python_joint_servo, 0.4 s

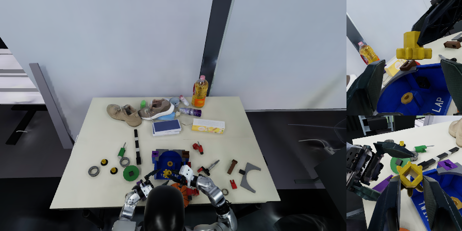R joints -32 -41 1 -38 55 57 33, 255 -6 177, 28 93 -22, 95 -30 -2, 21. L joints 2 13 -5 -31 5 -11 -39, 247 27 161, 61 -77 21, -62 -62 -48, 62. Camera -84 -17 987, 66 2 -75, 7 -100 3
right.servo_j([-0.564, -0.717, 0.015, -0.663, 0.959, 0.987, 0.576])
right.gripper.move(0.021)
left.servo_j([0.027, 0.221, -0.084, -0.546, 0.079, -0.195, -0.674])
left.gripper.move(0.062)

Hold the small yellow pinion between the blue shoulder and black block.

right.gripper.move(0.000)
left.servo_j([-0.028, 0.188, -0.134, -0.549, 0.124, -0.139, -0.653])
left.gripper.move(0.061)
